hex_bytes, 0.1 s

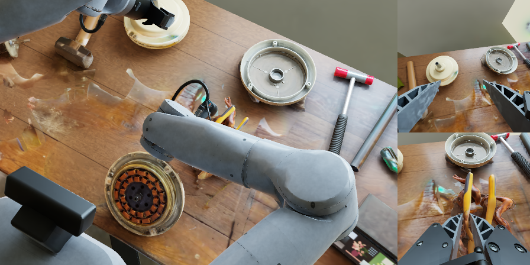R 26 995 473, 34 86 38, 76 -1 -65, 12. L -94 832 685, 36 82 44, 78 -1 -63, 83. Camera 1087, 0 90 43, 100 0 0

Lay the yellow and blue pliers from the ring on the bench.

84D7EB794800800800FFF800800800800800800000
